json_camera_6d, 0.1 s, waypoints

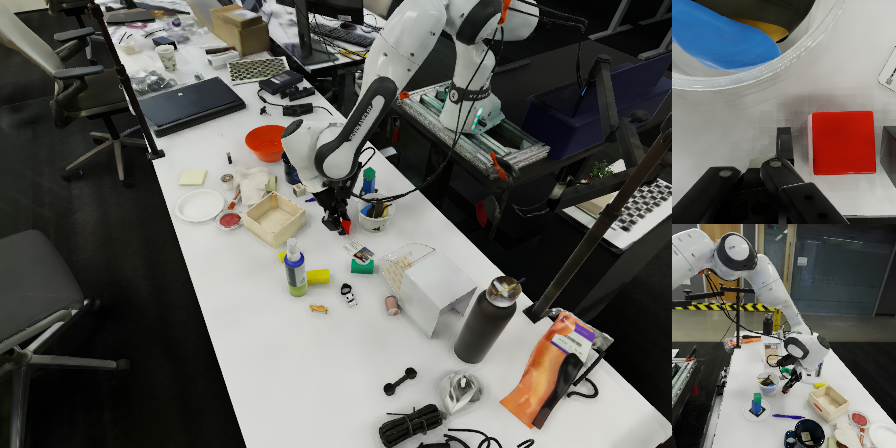R 25 6 1136, 39 69 60, -27 71 -65, 49. Camera 848, 0 -69 -73
{"arm": {"position": [0.025, 0.006, 1.136], "rotation": [0.880, -0.094, -0.465, -0.265, 0.715, -0.647], "gripper": 0.049}}

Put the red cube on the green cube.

{"arm": {"position": [0.025, 0.007, 1.135], "rotation": [0.880, -0.107, -0.463, -0.263, 0.702, -0.662], "gripper": 0.000}}
